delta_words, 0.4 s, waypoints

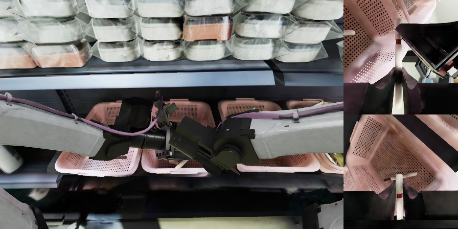R 98 412 343, 22 54 82, 58 60 -55, 11. L 43 421 303, 89 42 20, 46 -76 -47, 10. Camera 532, -1 65 76, 100 1 0

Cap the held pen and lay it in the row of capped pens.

R right 1 up 1 away 1 tipaway 0 close 11 L right 0 tipaway 0 open 16
